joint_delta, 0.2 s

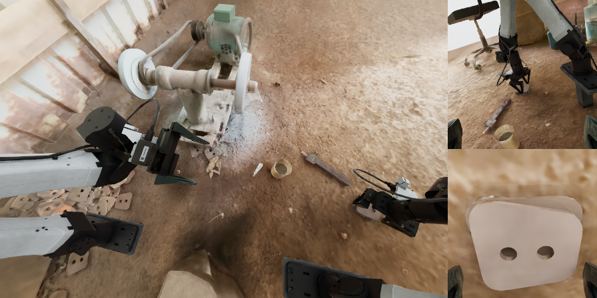R joints -45 119 54 -26 -1 -15, 213 -532 37, -1 2 -100, -50 -86 -2, 89. L joints -28 93 30 62 70 15, 219 27 319, -14 -99 0, -96 14 -25, 90. Camera 135 -74 601, 39 15 -91, 17 -98 -9

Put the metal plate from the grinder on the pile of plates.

R500389526407499500501 L500500500500500500501
